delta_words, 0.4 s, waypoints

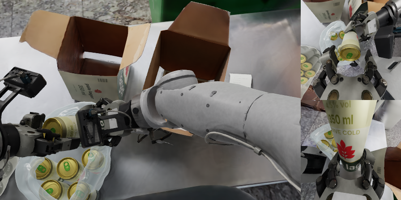R -148 661 177, -86 51 -11, -24 -20 95, 61. L -182 579 143, 45 84 30, 87 -33 -37, 85. Camera 912, 0 94 35, 100 0 0

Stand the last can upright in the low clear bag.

R left 2 down 3 near 7 tipaway 0 close 29 L tipaway 0 open 1
